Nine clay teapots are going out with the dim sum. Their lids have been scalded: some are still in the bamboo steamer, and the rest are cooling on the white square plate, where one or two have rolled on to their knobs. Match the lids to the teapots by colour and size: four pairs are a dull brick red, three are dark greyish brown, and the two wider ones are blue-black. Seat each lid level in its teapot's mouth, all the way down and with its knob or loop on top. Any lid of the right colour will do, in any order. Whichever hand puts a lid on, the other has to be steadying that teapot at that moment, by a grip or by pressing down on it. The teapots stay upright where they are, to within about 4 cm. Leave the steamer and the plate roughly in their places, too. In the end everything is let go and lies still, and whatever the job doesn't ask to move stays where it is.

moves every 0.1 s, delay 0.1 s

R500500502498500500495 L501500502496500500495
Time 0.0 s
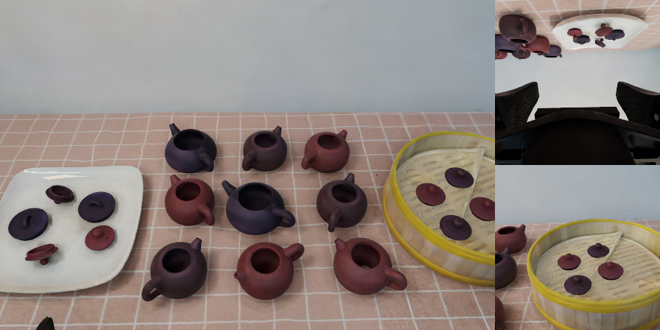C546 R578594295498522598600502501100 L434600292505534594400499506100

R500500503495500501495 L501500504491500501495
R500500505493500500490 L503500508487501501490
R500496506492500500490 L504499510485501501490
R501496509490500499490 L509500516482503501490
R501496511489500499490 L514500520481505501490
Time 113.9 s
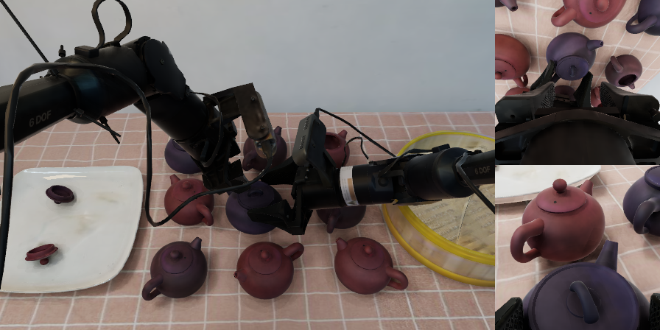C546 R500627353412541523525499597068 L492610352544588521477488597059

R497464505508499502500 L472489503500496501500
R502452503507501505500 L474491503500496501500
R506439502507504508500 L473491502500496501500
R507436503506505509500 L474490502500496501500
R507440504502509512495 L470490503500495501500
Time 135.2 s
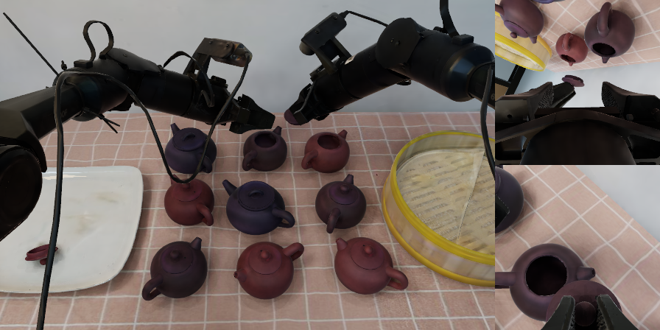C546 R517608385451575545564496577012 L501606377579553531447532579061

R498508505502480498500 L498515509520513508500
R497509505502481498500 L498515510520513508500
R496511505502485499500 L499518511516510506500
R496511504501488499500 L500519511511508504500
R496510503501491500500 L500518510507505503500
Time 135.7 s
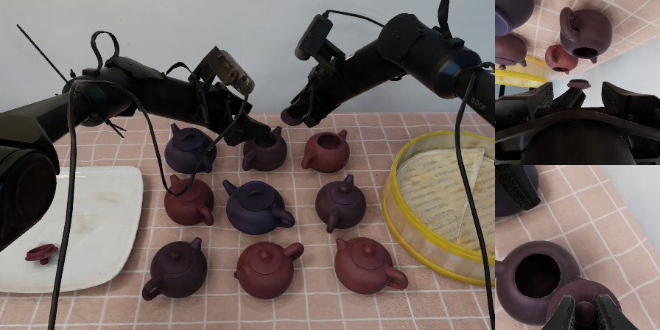C546 R516612389444574536543490590012 L501612381579553531461504592061

R497506501500494500500 L500513507504503501500
R496504498499496501500 L501511504
R495503495 L502510503
R494502494 L502510502
R492503493 L503511502
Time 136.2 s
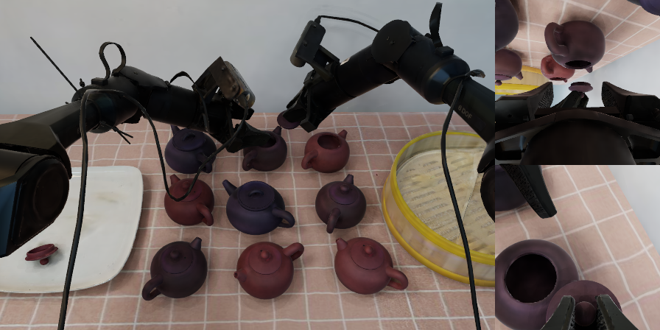C546 R514616390442574534539488592013 L501617383579553531464499593061

R491504493 L504511502
R490504493 L504511503
R492501494 L503509503
R494498496 L503505503
R496495497 L502503503
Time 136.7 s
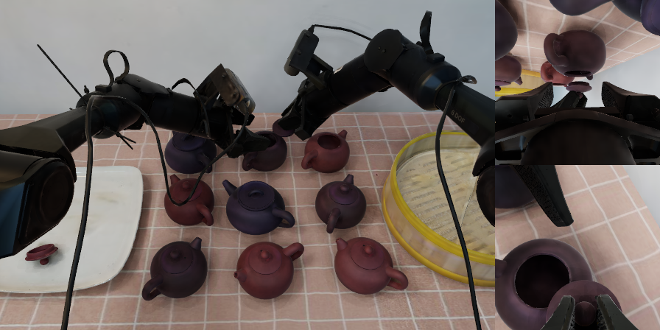C546 R512619388442575532538490592013 L501620383579553530464500593061

R498494498 L502502503
R499494498 L502502502
R498494498 L502503502
R499495498 L502503501
R500497498 L502502501
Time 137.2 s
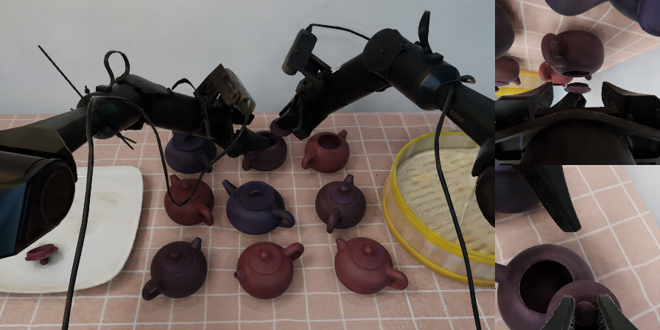C546 R511618388441574532538490592013 L501620384579553531464500593061

hold
hold
R501502499
R501502499
hold
hold
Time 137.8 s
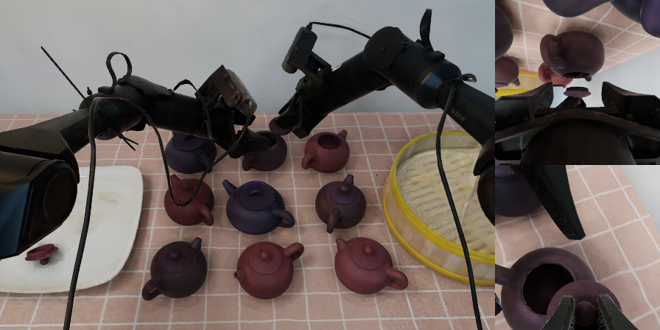C546 R511617388441574532537490592013 L502620384579553531464499593061

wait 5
R497504498 L502503501
R494508495 L504506502
R488510494 L506510502
R483507495 L506512501
R485502498 L505513501
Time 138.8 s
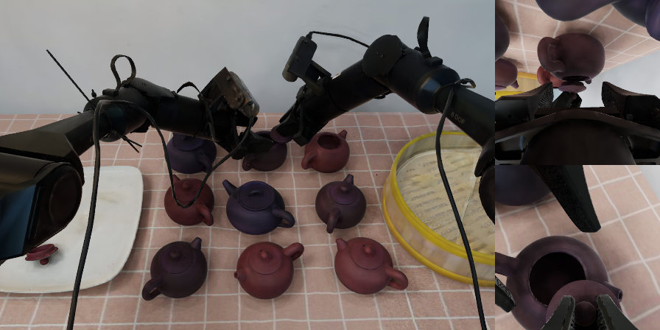C546 R511620386441575531538492592013 L503622384579553531464499593062

R488501499 L503512500
R493501500 L502511500
R496501501 L500512499
R498501502 L500512498
R498501502 L499514497
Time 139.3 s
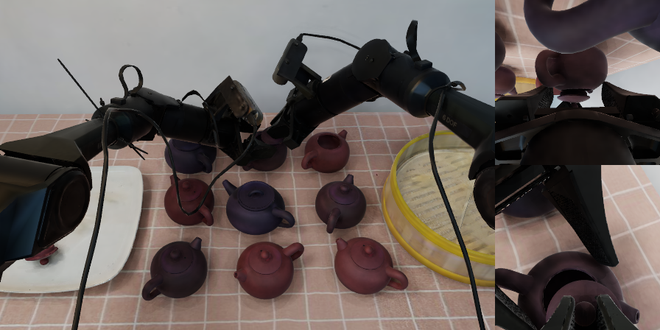C546 R507620385441574531537491593013 L504626385579552532464498593062

R498501501 L498513497
R498501501 L498513497
R496505499 L498513497497500502500
R494508496 L498512497497500502500
R496508497 L498512497498500502500
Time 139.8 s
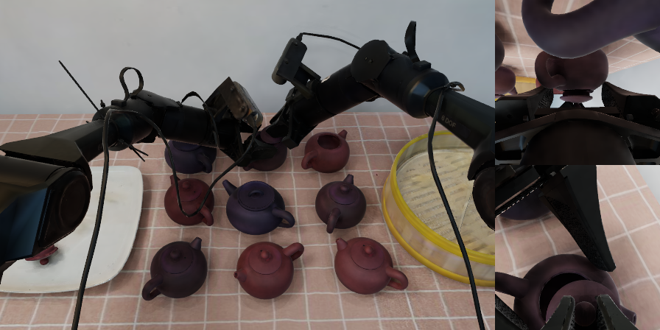C546 R507620386441574533538490592013 L505626385580551532464498593062

R494508495 L498512497
R493508492 L498512497
R494508492 L498511497
R493509492 L498511497
R493509492 L498510497
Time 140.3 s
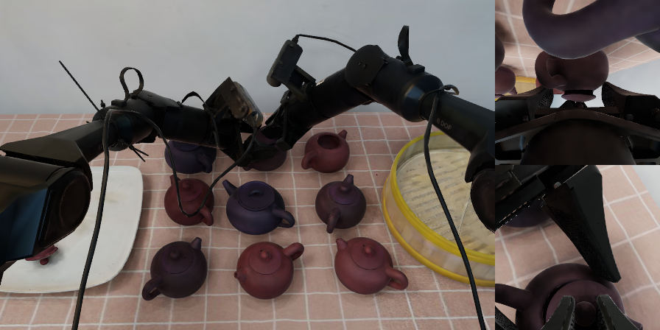C546 R505621385441573534539488591013 L505626385580551532464498593062

R494508493 L498509497
R496508495 L498508498
R500504498 L498508498
R502503500 L499507498
R501503500 L499506498
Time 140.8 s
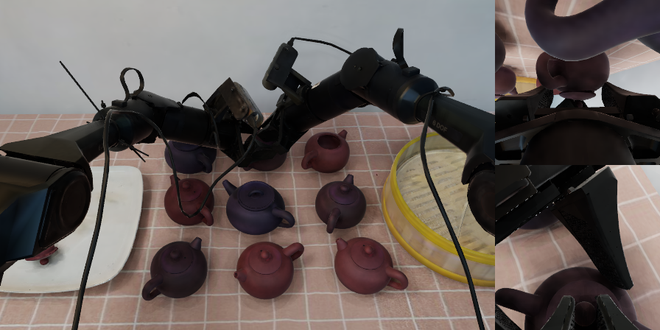C546 R503622385441573534538489592013 L505626384580551532464499593062

R501503498 L499506498
R500503498 L499506498
R500503498 L499506498
R500503497 L499506498
R500503497 L499506498
R500503498 L499506498
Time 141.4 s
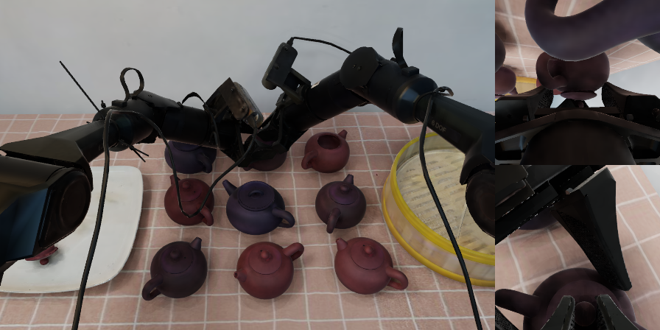C546 R503622385441573533538489592013 L505626384580551532464499593062

R500503498 L499506498
R500503498 L499506498
R500503498 L499506498
R500503498 L499506498
R501502499 L499506498
R501502499 L499506498
R500502499 L499506498
R500502499 L499506498
R500502499 L499506498
L499506498
L499506498
L499506498
L499506498
L499506498
R500502499500500500514 L499506498
R500501499500500500508 L499506498
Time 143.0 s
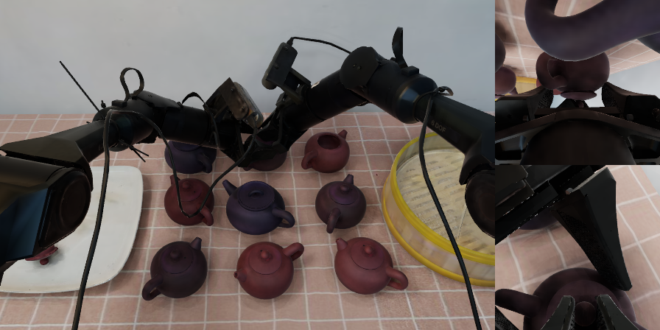C546 R503622385441574533538489592015 L505626384580551532464499593062

L499506498
R500498501 L499506498
R500498501 L499506498
R500498501 L499506498
R500498501 L499506498
R501490500 L499506498
R503483499502500501500 L499506498
R508471492502502501500 L499506498
R512460487501504501500 L499506498
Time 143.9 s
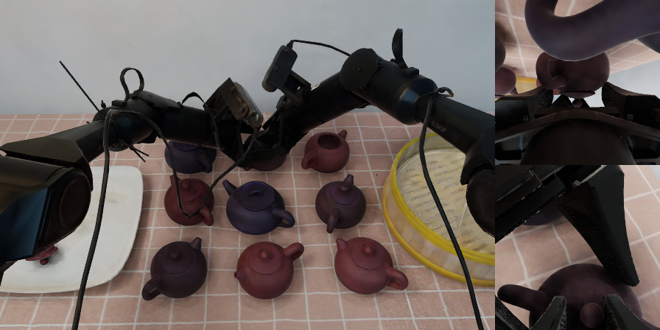C546 R504622383441574532537490592021 L505626384580551532464499593062

R513460484500511502500 L500498500500500500500
R514462486500518504500 L501489502502500500500
R512470491500522504500 L501475503504500499500
R510474495502523504500 L501461505507500499500
R505479500503517503500 L501461505507500498500
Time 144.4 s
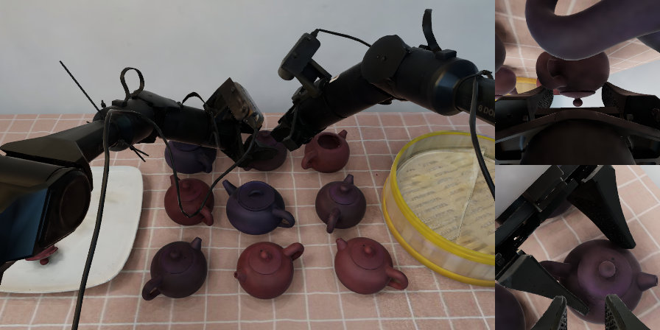C546 R509612375446575538553495585021 L505626384579552532464498593062

R504481501504515503500 L493452501506498498500
R505481500504515504500 L486441497504496497500
R506481500504515504500 L483435496504495497500
R506479500505517506500 L475438493499492498500
R506477499506518507500 L469446489494489499500
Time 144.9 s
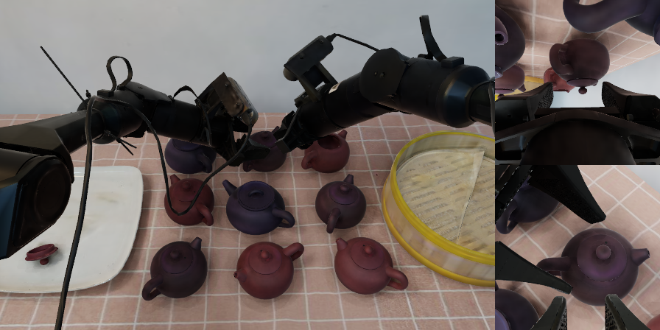C546 R511610372453575547569497573021 L500621380576556532463498593062

R505478501506515506500 L474455491494490499500
R506477500507515508500 L473460491493488500500
R506477498508516510500 L471461489491487501500
R506476495508517513500 L468461486490484502500
R506474495509518515500 L466461486490482503500
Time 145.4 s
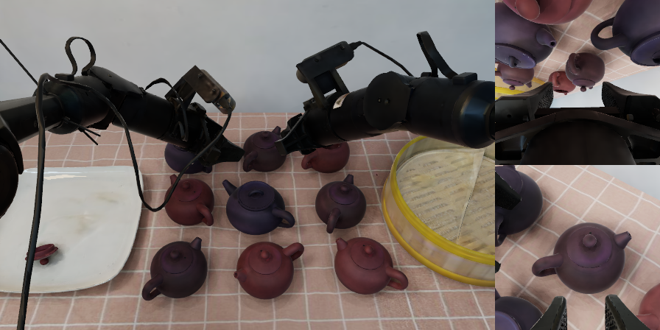C546 R514607368459570559583501556021 L488617372568567531450511586062

R506473494509516517500 L466463485490481503500
R506472494509516518500 L466465485491480503500
R506473493510514519500 L465466485492479504500
R506472493510514520500 L465467485493479504500
R506473494509513521500 L465468486494478504500
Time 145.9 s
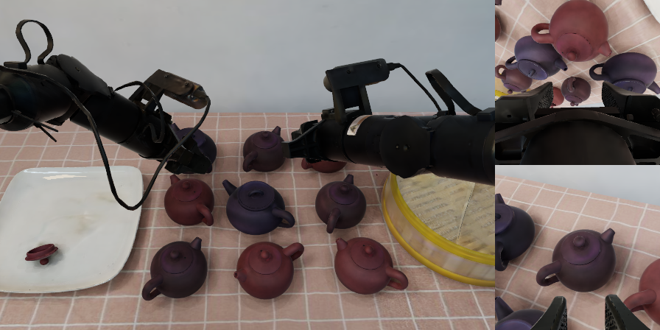C546 R517603363461558571591514538021 L474615361552581529430521569062

R506472493509512522500 L465468486495477504500
R505472493509510523500 L465469486496477504500
R505473493509508523500 L465470486497476504500
R504473493508506523500 L465471486498476504500
R503473492507505524500 L465472485499475504500
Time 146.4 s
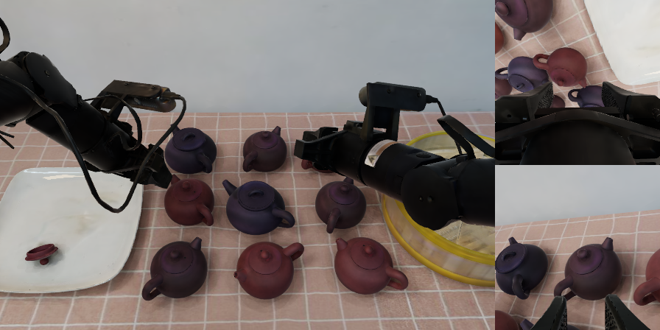C546 R520600357460544580590537525021 L459613351533590527412520543062

R503473492506503524500 L465473486501475504500
R504473493506503524500 L465473486502474505500
R505474493505502524500 L465474487503474505500
R505475492505501525500 L465475486503474505500
R505475492504500525500 L464476486504474505500
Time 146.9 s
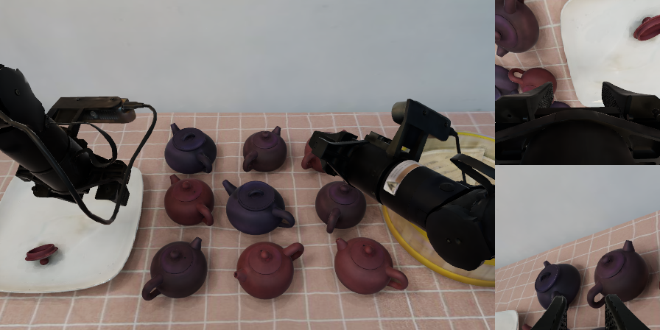C546 R522596353454530583577561520021 L444613341513596527401510513062

R504475491504499525500 L464477486505474504500
R504473489504499523500 L463478486506474504500
R504473489504499521500 L464480487506476503500
R504475491504499516500 L472480492507481502500
R504475491505499513500 L477483495506485501500
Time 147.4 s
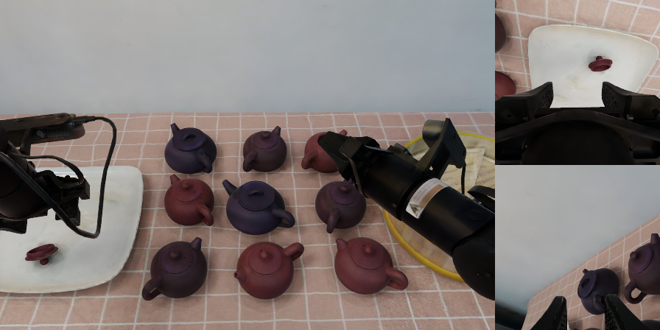C546 R524592348448517584557580519021 L429613331495597524402499482062

R504476491505499511500 L481484498506488500500
R504476491505499509500 L483486500505489499500
R504477493505500508500 L486485501506490499500
R502480496505500506500 L492483505507493499500
R499483502505500504500 L496485509507495498500
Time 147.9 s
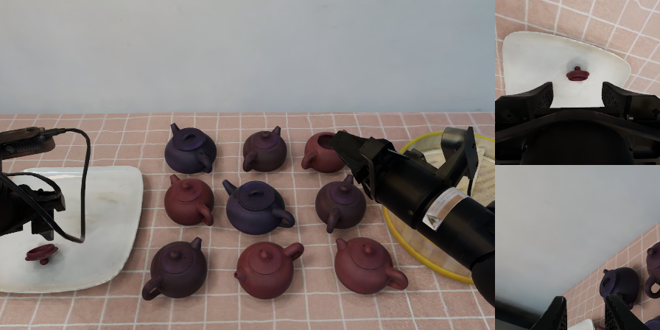C546 R526588344446511584548586519021 L422615326490597520405496470062

R497485506505500503500 L498486512508496498500
R495486509505500503500 L499487513508496498500
R493486511505500503500 L500490512507497498500
R493486512505500503500 L500492512507497498500
R493485512505500503500 L500492513507497498500
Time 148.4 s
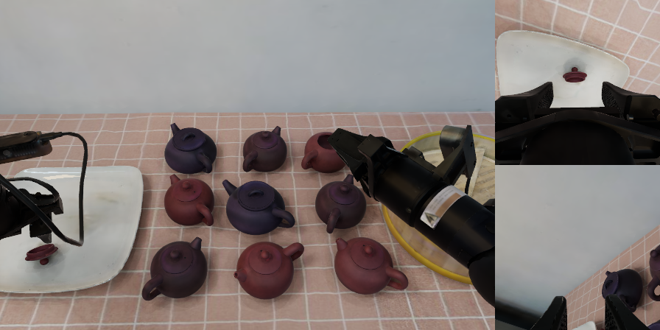C546 R525588345446510584547586520021 L421617326489597521405496469062

R495486509504500503500 L500489512507497498500
R496486507504500503500 L500486512507497498500
R498487505504500502500 L500484511507497498500
R498488505504500502500 L500483511507497498500
R498488505504500502500 L500483511507497498500
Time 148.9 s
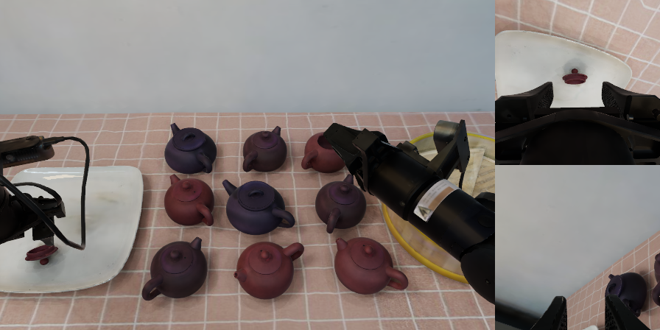C546 R524588347446509584547586520021 L420619327489597521405496469062

R498488504504500502500 L500483511506497498500
R498489503503500502500 L501484510506497499500
R499492502 L501486508505498499500
R500495501 L501492504503498499500
R500497500 L501496502
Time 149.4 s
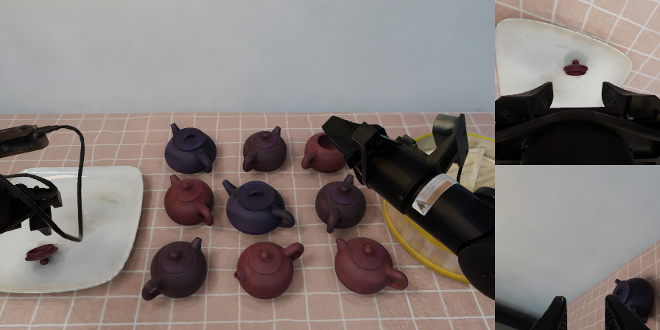C546 R524585348446507584546586522021 L420616329489596525406498467062

R500498500
hold
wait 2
L500509501
L499518502
L499531504500502500500
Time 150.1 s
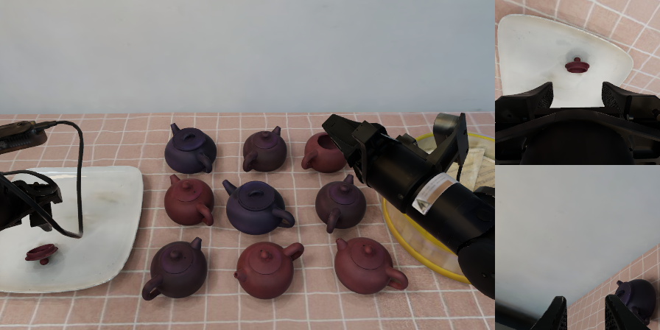C546 R524585348446506584545586523021 L420615330490596527406499466062

L498543504
L498546505
L497544505
L498535504
L498528503
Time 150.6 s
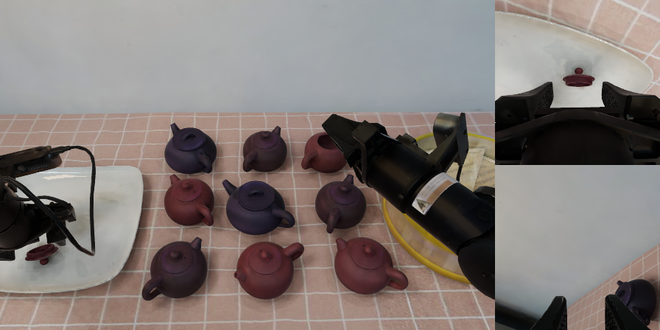C546 R524585348446506584545586523021 L420629333490596527406500466062

L499518501499502500495
L499512499499502500495
L499508497498502501495
L499507496
L500507496
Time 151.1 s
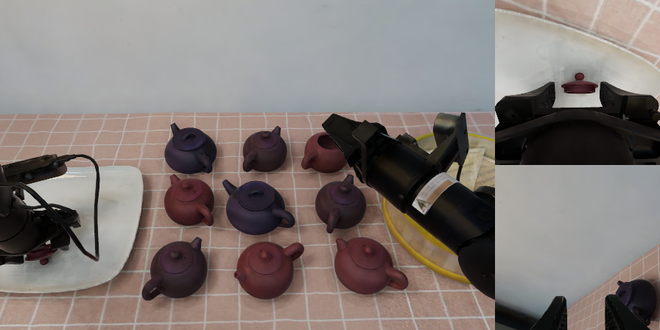C546 R524585348446506584545586523021 L419633334491596528406500467056

L500506496
L500505497
L500503498
L500502499500501500495
L500501499500500500495
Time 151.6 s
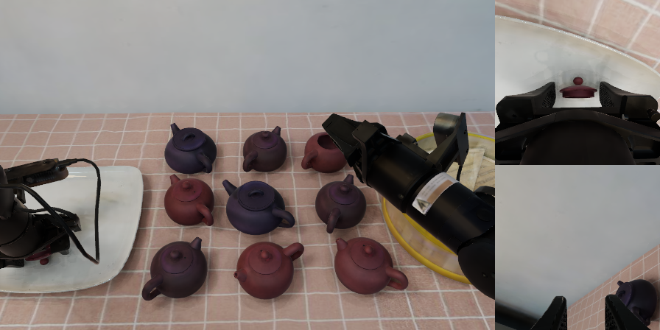C546 R524585348446506584545586523021 L419635333490596526405499468054

L500500500500500500490
L500500500500500500490
L500500500500500500490
L500500500500500500490
L500500500500500500495
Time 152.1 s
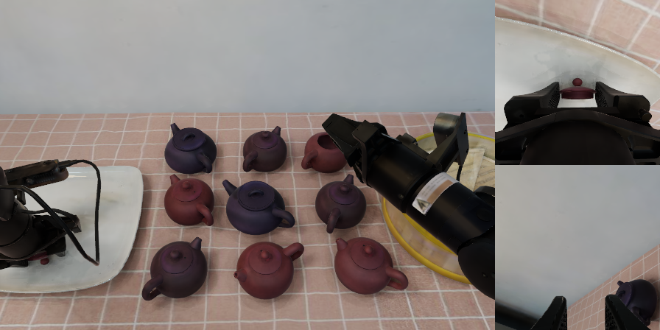C546 R524585348446506584545586523021 L419635333490596526405499468045

L500500500500500500495
L501491501503501500495
L502483501505501500505
L511472504508501499500
L520464507511500497500
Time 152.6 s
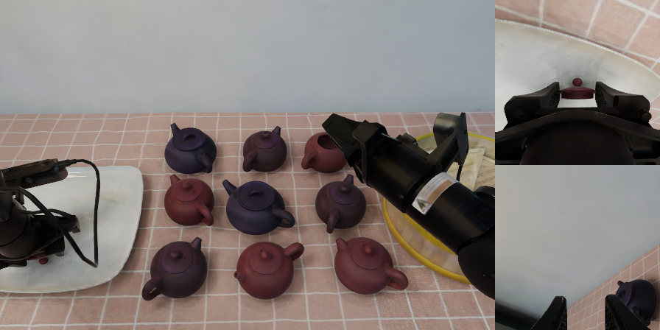C546 R524585348446506584545586523021 L419633333490595528405500469045

L519470506509499496500
L526474506507496492500
L532477506505494488500
L536476506505493486500
L539474509504490483500
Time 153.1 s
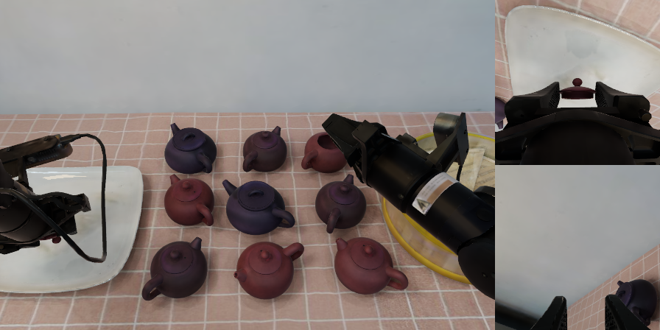C546 R524585348446506584545586523021 L428623335496592538406510467045

L541473510504488480500
L530480507502491485500
L531480507501491484500
L534478508500490481500
L541475510500488477500
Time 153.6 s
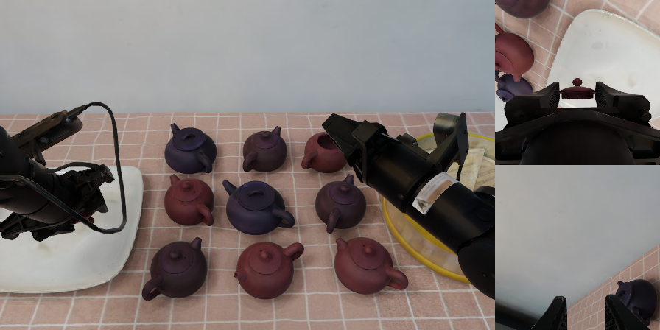C546 R524585348446506584545586523021 L441617338510591541415529456045

L544474510499488476500
L545474510498489475500
L546475509497490475500
L546477509495490475500
L546478509494491475500
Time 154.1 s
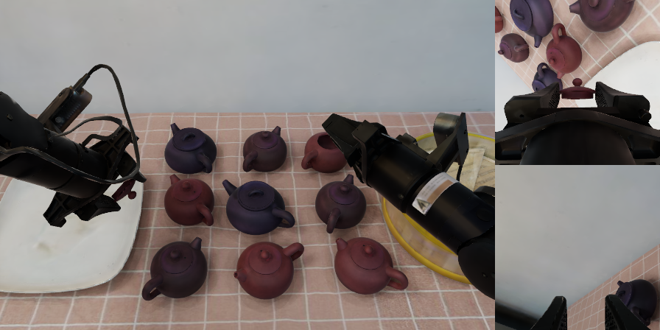C546 R524585348446506584545586523021 L457608343530585543435551444045

L545479508493491475500
L545479508492492475500
L545478508491493475500
L545478508491494475500
L545478507490495475500
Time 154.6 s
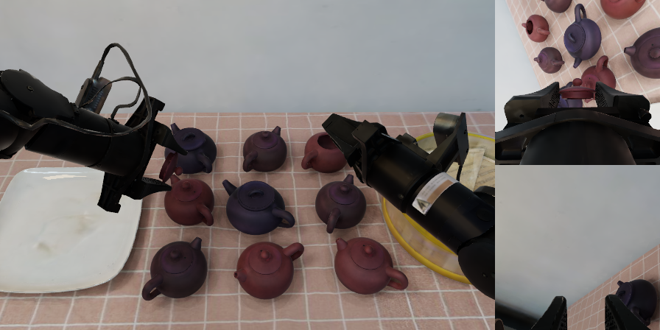C546 R524585348446506584545586523021 L473602347550577540461561431045

L546478507490495475500
L546478507489496474500
L546477507489496474500
L546477507488497475500
L546477507488498475500
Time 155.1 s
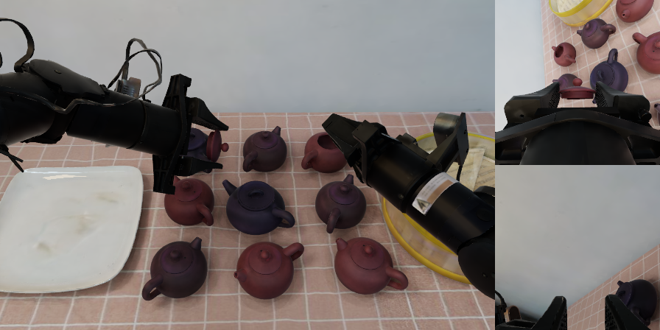C546 R524585348446506584545586523021 L489597351569563536487560421045

L547477506490500477500
L544479506492502480500
L540480505494502483500
L531482503496502487500
L526485501498503490500
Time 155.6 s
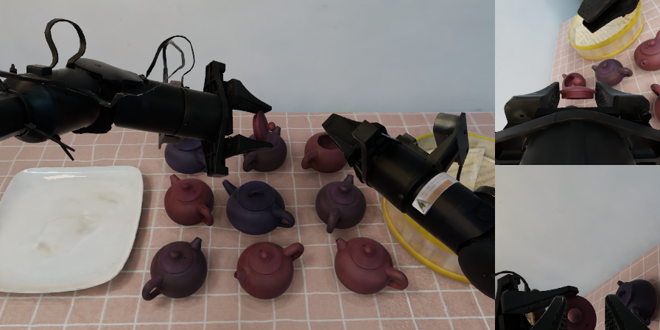C546 R524585348446506584545586523021 L504592355581549531502551414045

L522486501499504492500
L520488500500504493500
L518488500500504494500
L517488499500503495500
L516488499500503495500
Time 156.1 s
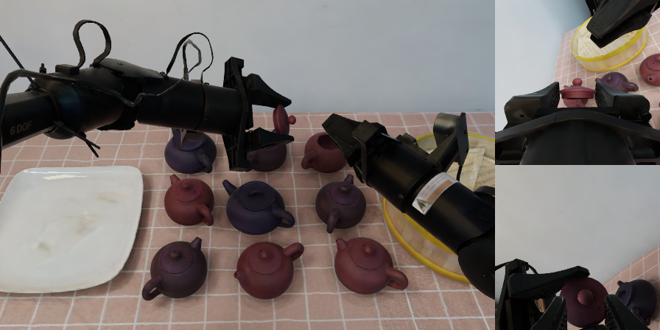C546 R524585348446506584545586523021 L510591357585545529503550413045

L515488498500503495500
L514489499500503495500
L513489498500503495500
L510489497500503496500
L508489496500503496500
